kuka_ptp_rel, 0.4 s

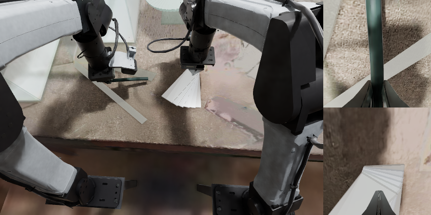R joints 22 126 100 -64 0 21, 393 -71 33, 1 0 -100, 1 -100 0, 0. L joints -6 105 76 -61 -3 71, 333 208 60, 1 6 -100, -97 -22 -3, 12. Camera 46 4 525, 39 5 -92, 6 -100 -3

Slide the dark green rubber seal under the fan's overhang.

L: PTP_REL {A1 -2.40, A2 5.31, A3 5.42, A4 -0.98, A5 1.34, A6 13.95}
L: GRIP(7.2)
